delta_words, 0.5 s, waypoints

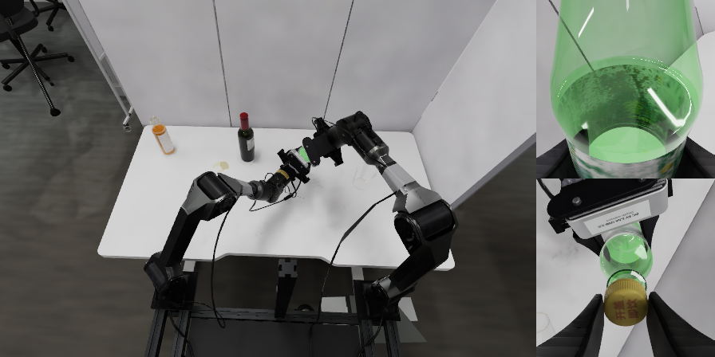R 155 677 561, -19 88 44, -42 -48 77, 30. L 128 807 631, 60 14 79, 67 45 -59, 54. Camera 937, 0 84 55, 100 0 0

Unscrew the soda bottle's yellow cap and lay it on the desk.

R right 40 down 13 near 32 tipnear 8 cw 3 tipright 2 close 18 L down 1 tipnear 7 tipright 3 close 15
